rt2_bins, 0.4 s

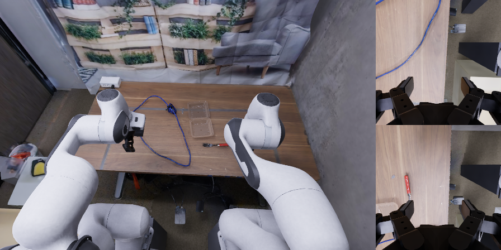R 338 -256 300, 3 0 -100, -100 0 -3, 75. L 337 251 294, 1 -2 -100, -100 -2 -1, 75. Camera -92 -20 1096, 55 2 -83, 4 -100 -1

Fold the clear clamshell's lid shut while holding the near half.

0 170 132 110 146 123 129 79 153 97 110 122 119 130 88
